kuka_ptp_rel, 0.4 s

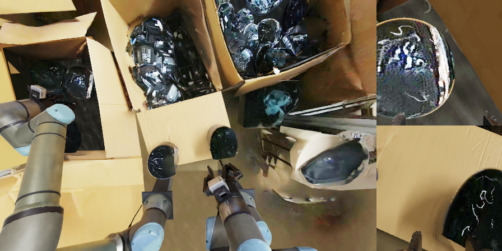R joints 93 -125 136 -118 -87 150, 303 -55 552, 28 7 -96, 55 -83 10, 45. L joints 120 -48 90 -140 -104 234, 576 634 322, 23 -15 -96, -42 -91 4, 75. Camera 530 49 1089, -13 -1 -99, -3 -100 1

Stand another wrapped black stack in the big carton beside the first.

R: PTP_REL {A1 -1.26, A2 -3.42, A3 1.87, A4 0.55, A5 -1.80, A6 4.89}
L: PTP_REL {A1 0.56, A2 -1.89, A3 -1.05, A4 3.93, A5 -0.87, A6 5.63}
L: GRIP(66.5)
